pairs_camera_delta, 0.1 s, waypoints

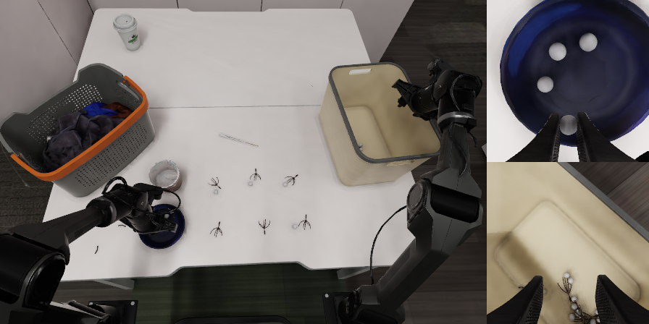R 460 -151 796, 13 1 99, 76 64 -11, 39. L -257 190 813, -4 50 87, 98 19 -7, 13. Camera 866, 3 -48 -88

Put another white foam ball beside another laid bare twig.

R: position x=+0 y=+0 z=-1 rotation rx=+0.3 ry=+0.0 rz=+0.3 grip=+1 | L: position x=+33 y=-4 z=-3 rotation rx=-0.2 ry=+3.4 rz=+6.3 grip=-5
